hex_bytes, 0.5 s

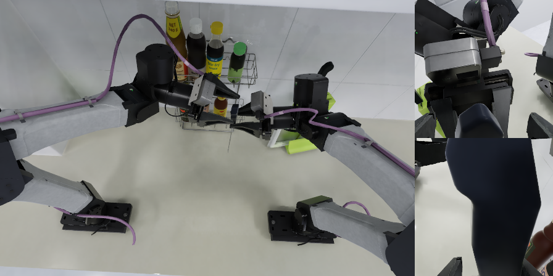R 86 453 324, -96 26 13, 6 -26 96, 32. L 65 384 306, 97 9 -22, -24 35 -91, 57. Camera 716, 2 86 51, 100 -3 0

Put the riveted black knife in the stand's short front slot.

8848A45726E77AE84BFFF8158116858038028045A5
